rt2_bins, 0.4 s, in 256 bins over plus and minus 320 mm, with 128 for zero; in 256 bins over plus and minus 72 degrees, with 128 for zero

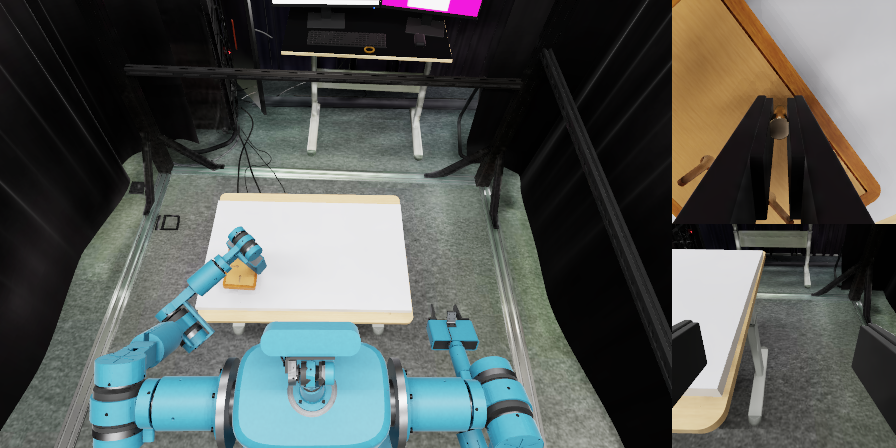R 379 -422 132, 93 0 -37, 0 -100 -1, 72. L 578 255 67, 19 1 -98, -61 -79 -12, 6. Camera -182 -21 1433, 57 -2 -82, 0 -100 3

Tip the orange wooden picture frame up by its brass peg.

0 128 128 128 128 128 128 0 123 128 129 135 129 156 255
